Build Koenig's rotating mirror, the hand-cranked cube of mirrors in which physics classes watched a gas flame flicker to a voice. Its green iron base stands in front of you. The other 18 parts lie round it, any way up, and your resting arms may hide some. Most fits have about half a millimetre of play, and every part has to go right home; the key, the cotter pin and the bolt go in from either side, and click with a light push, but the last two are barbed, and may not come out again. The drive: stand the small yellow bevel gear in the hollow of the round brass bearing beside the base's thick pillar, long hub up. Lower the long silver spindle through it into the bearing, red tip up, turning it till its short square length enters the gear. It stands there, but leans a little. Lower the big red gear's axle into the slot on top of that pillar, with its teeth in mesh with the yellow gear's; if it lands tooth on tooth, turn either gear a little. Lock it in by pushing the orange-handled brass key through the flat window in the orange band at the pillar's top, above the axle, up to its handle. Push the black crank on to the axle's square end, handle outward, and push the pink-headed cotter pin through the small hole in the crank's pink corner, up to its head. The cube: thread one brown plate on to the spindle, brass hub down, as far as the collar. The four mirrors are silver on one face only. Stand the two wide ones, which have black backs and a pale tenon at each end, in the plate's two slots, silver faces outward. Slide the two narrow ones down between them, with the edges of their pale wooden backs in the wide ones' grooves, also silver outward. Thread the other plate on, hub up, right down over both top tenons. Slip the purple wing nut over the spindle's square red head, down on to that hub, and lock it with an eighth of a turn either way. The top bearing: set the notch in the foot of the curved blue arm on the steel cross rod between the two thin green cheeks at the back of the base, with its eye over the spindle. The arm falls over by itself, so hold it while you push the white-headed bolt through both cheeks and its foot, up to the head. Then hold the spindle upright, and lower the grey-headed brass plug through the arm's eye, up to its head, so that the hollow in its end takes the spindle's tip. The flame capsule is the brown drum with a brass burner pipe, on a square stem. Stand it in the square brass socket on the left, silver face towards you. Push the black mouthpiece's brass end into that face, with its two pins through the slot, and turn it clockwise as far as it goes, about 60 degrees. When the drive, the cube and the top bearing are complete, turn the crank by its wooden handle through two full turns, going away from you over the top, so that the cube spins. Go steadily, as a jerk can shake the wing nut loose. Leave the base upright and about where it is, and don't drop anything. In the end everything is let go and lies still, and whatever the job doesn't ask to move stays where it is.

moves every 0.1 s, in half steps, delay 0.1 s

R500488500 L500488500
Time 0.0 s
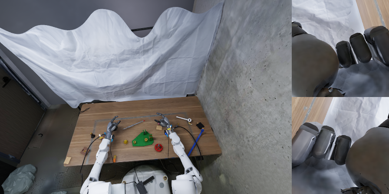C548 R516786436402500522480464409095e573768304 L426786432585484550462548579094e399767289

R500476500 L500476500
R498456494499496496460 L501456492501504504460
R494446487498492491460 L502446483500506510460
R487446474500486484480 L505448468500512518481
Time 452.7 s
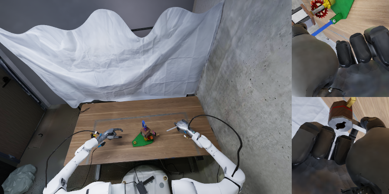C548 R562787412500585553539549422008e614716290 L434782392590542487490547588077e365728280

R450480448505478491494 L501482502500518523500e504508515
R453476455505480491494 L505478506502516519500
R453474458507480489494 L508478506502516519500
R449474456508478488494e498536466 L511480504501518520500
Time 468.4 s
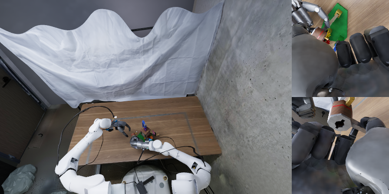C548 R463792390469517594595508530008e587755312 L450773391534581452506549587077e372724309

R497514497
R499518498
R500518500
R500514500
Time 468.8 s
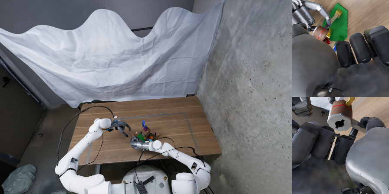C548 R462794390469517593595508530008e587756312 L450773391534581452506549587077e372724309

R500514500
R500516500
R500514500
R499512498
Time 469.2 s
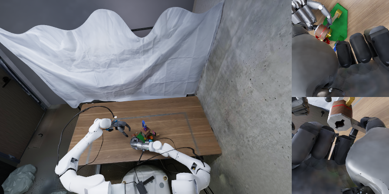C548 R462796390469517593595509530008e586756311 L450773391534581452506549587077e372724309

R499510498
R500508500
R500506500
R500504500
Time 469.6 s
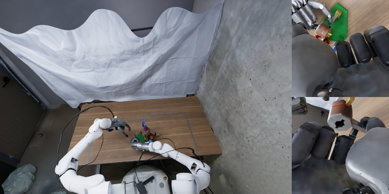C548 R462798390469517593595509530008e586757311 L450773391534581452506549587077e372724309

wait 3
R499502498503500500515
R499502498503500500515
R500500500500500500511
hold
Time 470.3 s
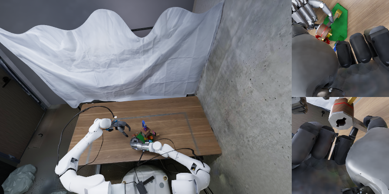C548 R462798390468516594595508531018e586757311 L450773391534581452506549587077e372724309

hold
hold
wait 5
R502498493 L487504503501500502460
R504496486 L474508506504498505460
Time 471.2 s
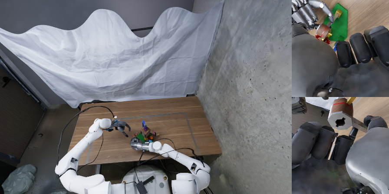C548 R462798390468516594595508531018e586757311 L450773391534581452506549587066e371724309

R512494470 L448516512506494508479
R516494456 L433520513509494508500
R514496457 L438518512506494508500
R511498466 L438520512506494508500
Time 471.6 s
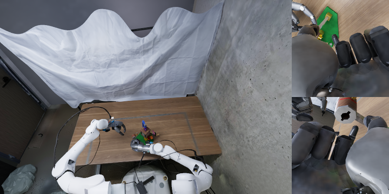C548 R464796384468516594595508531018e589755308 L440776393531585457501545590033e369722305

R510498471 L436520513509494508500
R509496472 L426522514508492509500
R505500481 L428522512508492509500
R502502490 L426522514508494509500
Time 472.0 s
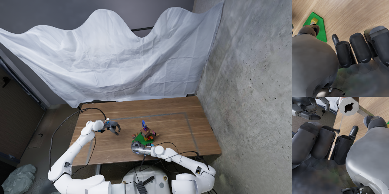C548 R466795379468516594595508531018e592754306 L427779396528589464495539592033e367720300

R502504499 L428522512508494509500
R502502499 L427524515508492509500e497506477
L428524512509492508500e497508477
L430522513508494506500
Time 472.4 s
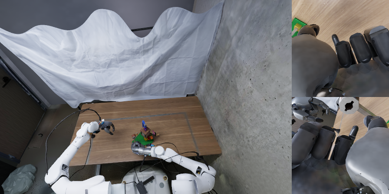C548 R466795379468516594595508531018e593754305 L413783400523593471489532594033e365719296

L426524511508494509500
L426522514508492509500
L429522511508492509500
L428522512508492509500
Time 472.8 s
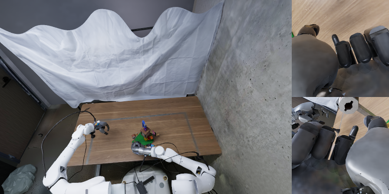C548 R466795379468516593595508531018e593754305 L400787403519596478483526595033e365719293

L426524511508494509500e501514486
L428526510508494509500e503520487
L432526511508492506500
L430524513509492508500
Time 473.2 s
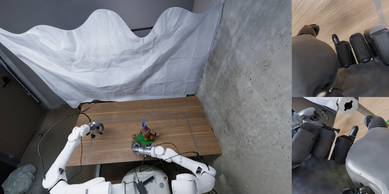C548 R466795379468516593595508531018e593754305 L385790406513598485477518596033e365720291

L430524513509492508500
L429524511508494509500
L428526510506494508500
L432524511506494508500e508526501
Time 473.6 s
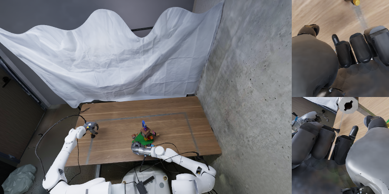C548 R466795379468516594595508531018e593754305 L372794409508599492472510596033e365721290

L458516506504496505500e507526499
L468512505504494502500
L464512506505496503500
L461514506504496505500
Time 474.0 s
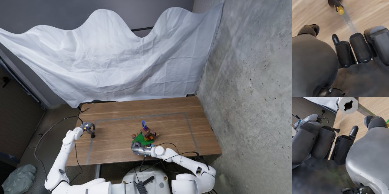C548 R466795379468516594595508531018e593754305 L362797410504600496469505595033e366724291

L468514505503496503500
L478510505503498503500
L483506504e506518501
L487506503503498500500e506520501
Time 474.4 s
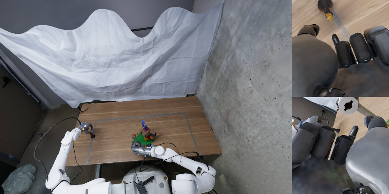C548 R466795379468516594595508531018e593754305 L356799411501600498467502594033e366726291

L488506504
L486508501501498502500
L486506501
L488504504503500503500
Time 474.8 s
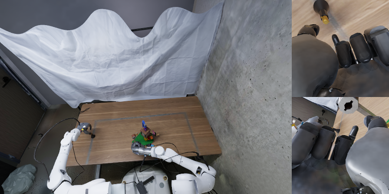C548 R466795379468516594595508531018e593754305 L353800412500600499466501594033e367728292

L491504502
hold
L499504498
L499504498
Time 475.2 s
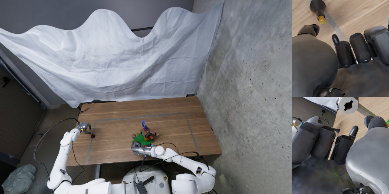C548 R466795379468516594595508531018e593754305 L352800413499600501466499594033e367728292

L500504497
L502504499
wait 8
L499510498
L500520497
L505536496
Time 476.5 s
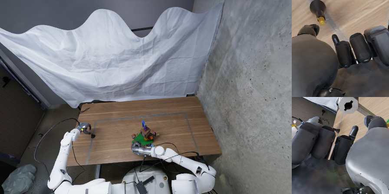C548 R466795379468516594595508531018e593754305 L352801413499600501466499594033e367729292

L505544496
L503538495499502498500
L502530496
L500522500
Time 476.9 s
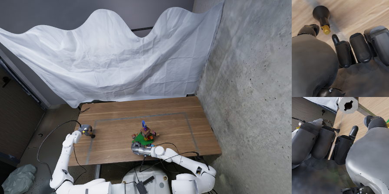C548 R466795379468516594595508531018e593754305 L353809411499600500467500594033e369731293

L501518502
L503514503
L503512503502500499493
L503510503502500499493
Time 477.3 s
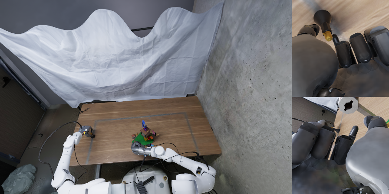C548 R466795379468516594595508531018e593754305 L353813411499600500467500594031e369733294

L501512502
L501510502
L501506502
L500500503500502500476
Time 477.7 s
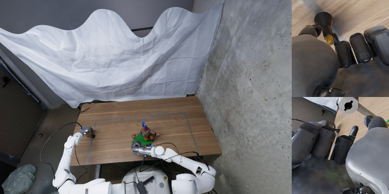C548 R466795379468516594595508531018e593754305 L353815411500600500466500594025e370734294

L501498502500502500476
L503496503502500499486
L503496503502500499486
L501496502500500500486
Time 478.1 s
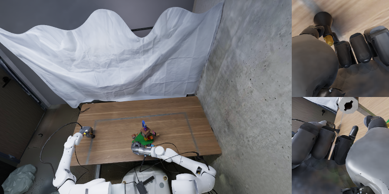C548 R466795379468516594595508531018e593754305 L353816411500600500467500594016e370734295

L500496503
L500496503
L500496503
L503496503
L503496503
L501496502
L503496503
L501496502
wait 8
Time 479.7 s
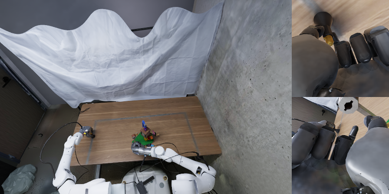C548 R466795379468516594595508531018e593754305 L353815411500600500467500594016e370734295

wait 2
R503498495495500504511 L500492500
R507496489494500508511 L500484500
R512490480487498516506 L507466499502500496490
R513486471481496521500 L517450496504498492490
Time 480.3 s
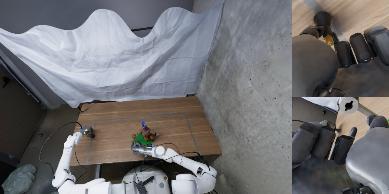C548 R467794377467518593594514531028e594753304 L353813411501600500467500594016e369733294

R513484474479496522500 L534448491505498483490
R510484477482496522500 L550456485505498478490
R507488484485498517500 L544474485503498482490
R504488486485498517500 L547478482503498482490
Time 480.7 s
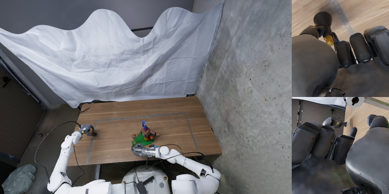C548 R468790372461524589590532531028e598750300 L361803410513599504465501594016e367730288

R500480484485498520500 L557474482507498477490
R501482486487500519500 L555476481505498478490e499510464
R500480487487500519500 L553480480504498476490e502516465
R498476488485498520500 L560474482506496472490
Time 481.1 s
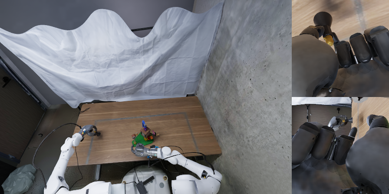C548 R468785368456527586584547528028e599750297 L372797407528596508464503593016e366729282

R500476490485500520500 L556474483507498477490
R499474493485500520500 L556478480505498478490
R497472493485500520500 L559476480505498475490e508526462
R496472498488502520500 L555478481505498475490e512532464
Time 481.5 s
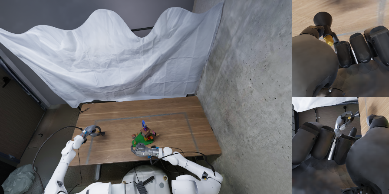C548 R467780366452530582576561522028e599751295 L383791404545588513463505593016e366730276

R494470499488502520500 L556474483507496474490
R494470499485502523500 L559470483507496474490
R496470501486502521500 L557476482505498475490
R494472502488502520500 L557478482505498475490
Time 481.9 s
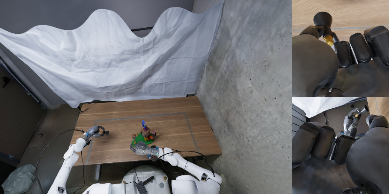C548 R466773366448530580566574515028e598753294 L395785401560578518463507592016e368735269

R492468506488504523500 L560474482506496472490
R494470508489504522500 L559474483505496475490
R494472508486504521500 L559476483505498475490
R493470511486504521500 L563472482506498472490
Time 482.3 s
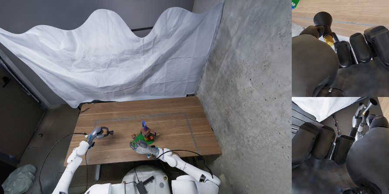C548 R465767367446529579554584507028e595756292 L406780398573565522462510592016e370739263

R493472511489504522500 L559474483505498475490
R493474513489506522500 L560474482505496475490
R491474515488508523500 L561472484506496472490
R490476513488506520500 L560474482505498475490
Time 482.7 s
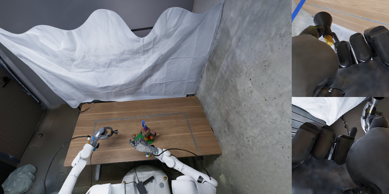C548 R463761369444527579541591498028e591760290 L418774396582550527462513592016e374743259

R490480513486506521500e475520497 L560476482505498475490
R491478518488508523500 L567474481506498472490
R488480517489508522500 L565476481504498473490
R487482519491508520500 L565474481506498472490
